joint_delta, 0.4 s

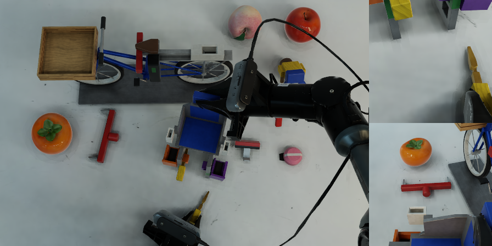R joints 9 113 -80 76 59 -112, 418 -38 180, 19 87 -45, 98 -22 0, 14. L joints -74 114 -36 -57 -48 13, 225 -23 15, 73 -39 -56, -45 -89 2, 11. Camera 96 -8 934, 34 1 -94, 2 -100 0

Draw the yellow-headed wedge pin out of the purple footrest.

R499502495490494515486 L499503506497489502489
